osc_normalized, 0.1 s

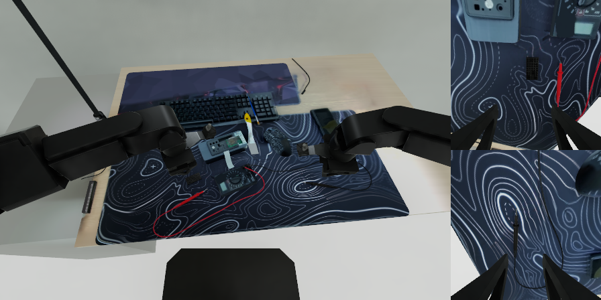R 464 -255 90, 0 0 -100, 100 -8 0, 40. L 470 145 110, 2 -1 -100, -90 -43 -2, 62. Base. Camera 221 25 601, 51 0 -86, 0 -100 0

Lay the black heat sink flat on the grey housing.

[-0.043, -0.110, -0.031, -0.018, -0.018, -0.030, 0.21, -0.045, -0.038, -0.109, 0.014, 0.026, -0.033, -0.07, 0.000, 0.000, -0.002]
